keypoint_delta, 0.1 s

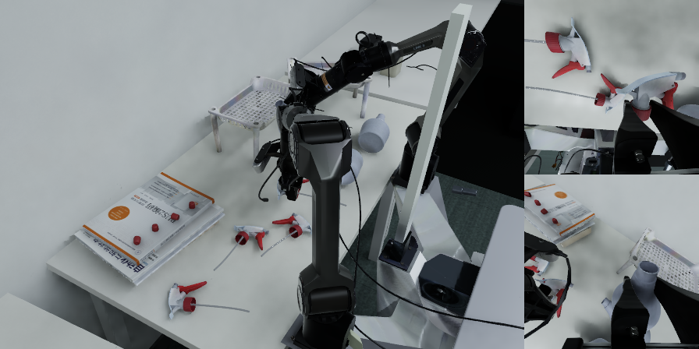R 63 621 1067, -72 67 18, -1 -27 96, 35. L 79 744 882, 4 100 1, 36 -3 93, 30. Camera 834, 0 62 79, 100 0 0

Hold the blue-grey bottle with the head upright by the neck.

R487512485475462505479492438 L497476471467495505504498559
